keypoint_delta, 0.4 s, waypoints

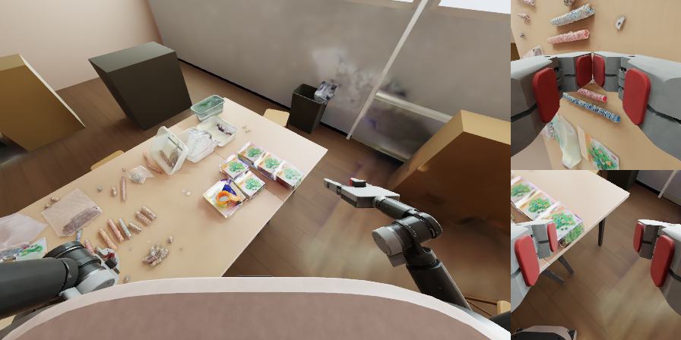R 397 681 456, -1 67 74, 100 1 1, 105. L -711 942 196, -48 71 51, 47 70 -53, 12. Base. Camera 1007, 0 79 61, 100 0 0

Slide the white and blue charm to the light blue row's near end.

R500500500504500500495500500 L510509509488497493490503486 B500500500
